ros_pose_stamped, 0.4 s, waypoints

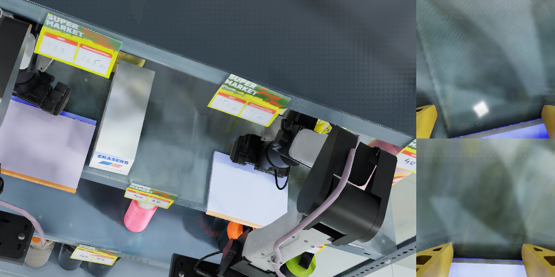R 299 -271 17, 43 3 -90, 1 -100 -2, 60. L 294 217 16, 37 -11 -92, -21 -98 3, 94. Camera -301 102 857, 57 -25 -78, 10 -92 37
right_pose: {position: {x: 0.2986, y: -0.2710, z: 0.0166}, orientation: {x: -0.976, y: -0.002, z: -0.218, w: 0.012}}
right_gripper: {position: 0.0600}
left_pose: {position: {x: 0.2938, y: 0.2166, z: 0.0164}, orientation: {x: 0.975, y: -0.100, z: 0.195, w: 0.037}}
left_gripper: {position: 0.0940}

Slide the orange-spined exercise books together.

right_pose: {position: {x: 0.2765, y: -0.2713, z: 0.0010}, orientation: {x: -0.984, y: -0.002, z: -0.175, w: 0.013}}
right_gripper: {position: 0.0597}
left_pose: {position: {x: 0.2662, y: 0.2190, z: -0.0013}, orientation: {x: 0.982, y: -0.110, z: 0.151, w: 0.022}}
